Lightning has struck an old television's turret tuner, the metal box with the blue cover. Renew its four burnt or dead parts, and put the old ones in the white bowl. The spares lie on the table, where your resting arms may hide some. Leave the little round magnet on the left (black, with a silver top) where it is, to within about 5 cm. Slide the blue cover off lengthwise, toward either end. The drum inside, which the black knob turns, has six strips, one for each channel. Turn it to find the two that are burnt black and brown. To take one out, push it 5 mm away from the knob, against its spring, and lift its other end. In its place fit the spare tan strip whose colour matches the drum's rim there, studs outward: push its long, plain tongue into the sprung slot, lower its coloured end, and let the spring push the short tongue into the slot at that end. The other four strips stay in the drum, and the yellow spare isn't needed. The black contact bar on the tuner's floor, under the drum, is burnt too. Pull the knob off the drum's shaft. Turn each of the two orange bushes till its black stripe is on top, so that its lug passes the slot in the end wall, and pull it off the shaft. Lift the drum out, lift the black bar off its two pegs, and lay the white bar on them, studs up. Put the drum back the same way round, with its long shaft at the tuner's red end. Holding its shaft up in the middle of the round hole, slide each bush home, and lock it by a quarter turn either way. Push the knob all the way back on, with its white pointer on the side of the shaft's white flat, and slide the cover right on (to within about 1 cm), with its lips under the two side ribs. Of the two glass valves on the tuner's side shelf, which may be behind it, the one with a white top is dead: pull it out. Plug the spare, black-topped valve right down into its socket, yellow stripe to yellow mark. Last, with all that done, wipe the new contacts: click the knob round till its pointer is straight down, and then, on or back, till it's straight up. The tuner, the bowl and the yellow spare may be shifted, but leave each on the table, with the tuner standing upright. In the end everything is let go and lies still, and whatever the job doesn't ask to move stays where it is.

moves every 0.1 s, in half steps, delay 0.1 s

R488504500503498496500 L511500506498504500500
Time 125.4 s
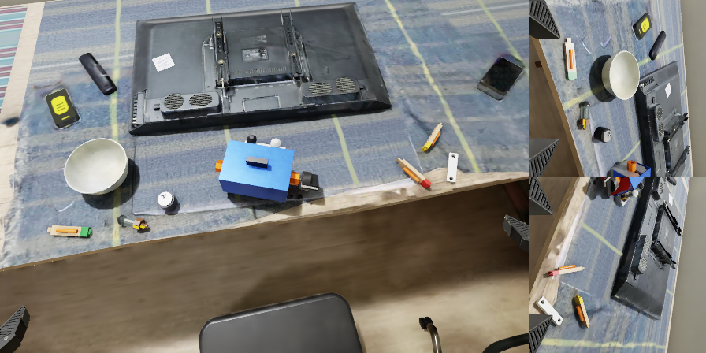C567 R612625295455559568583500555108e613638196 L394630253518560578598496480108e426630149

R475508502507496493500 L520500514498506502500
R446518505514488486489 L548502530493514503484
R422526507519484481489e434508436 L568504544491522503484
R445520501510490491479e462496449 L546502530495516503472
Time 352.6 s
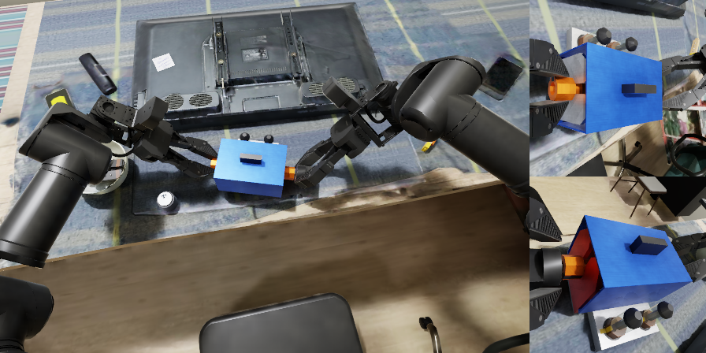C567 R519660317435568465508552585057e613600278 L470659324574568495490503401029e410609247

R504502501
R504502503521502497517
R508502503541500497517
R505498497551498496513
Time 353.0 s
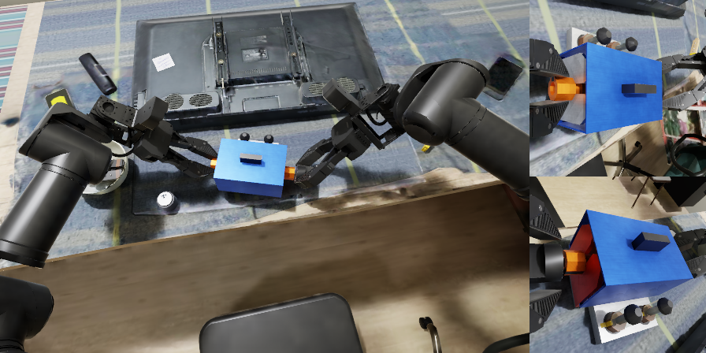C567 R519660319436573476510539592069e617600275 L470659324574568495490503401029e410609247

R504502499558498495505
R501498496562498494500
R503500496564498493500
R499498492566496493500e539508450
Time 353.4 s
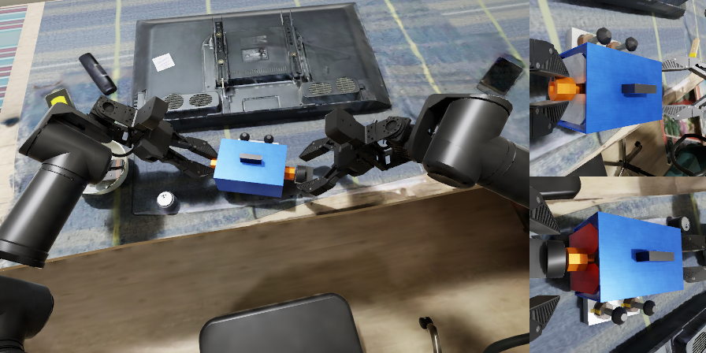C567 R520660321440579509511498599073e627599267 L470659324574568495490503401029e410609247

R502502490566496493500e533514451
R498504486564496495500
R498506486562498492500
R499510482558498492500
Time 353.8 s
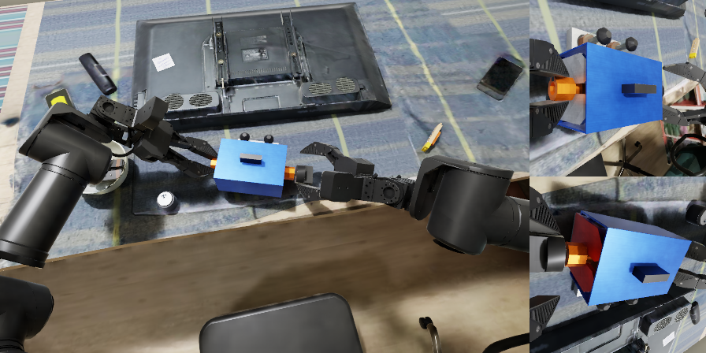C567 R520658324444567548509447585073e633601258 L470659324574568495490503401029e410609247

R499510482554498493500
R501514484548498494484
R498514486541498495484
R500516488521498495460
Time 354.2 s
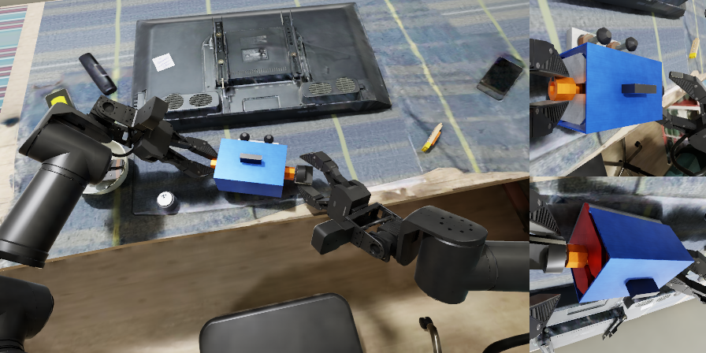C567 R520657323446544572506417555066e633606255 L470659324574568495490503401029e410609247

R499514492502500498460e499514492
R500502498500500500460e499508492
R500500500500500500460
R500498500500500500460
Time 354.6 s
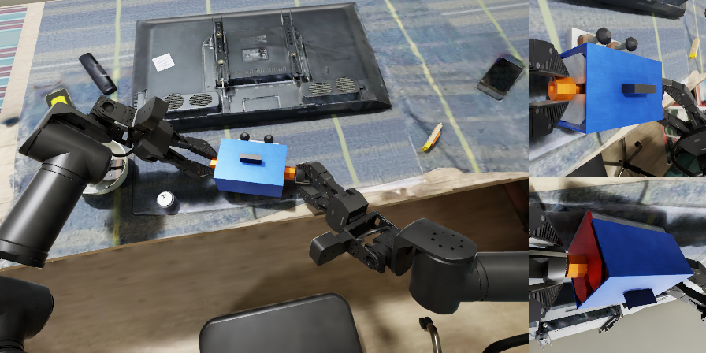C567 R520659322446541574504414551044e633609253 L470659324574568495490503401029e410609247

R500498502500500500460
R498500502486500502490
R496500501473500504490
R496500499467500505490
